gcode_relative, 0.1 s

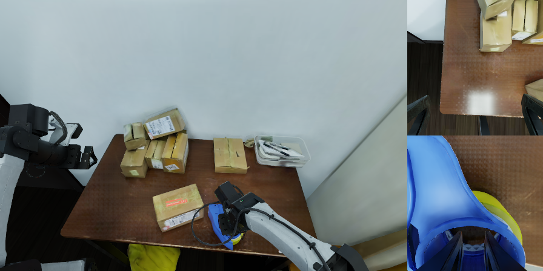R 193 -162 55, 12 4 -99, 25 -97 -1, 26. L 281 346 304, 48 2 -88, 5 -100 0, 98. Camera -51 -66 791, 69 3 -72, 6 -100 1

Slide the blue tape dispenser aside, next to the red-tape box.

T1 G91 G1 X-1.8 Y-1.8 Z17.7 A-0.4 B0.6 C0.0 S26.4
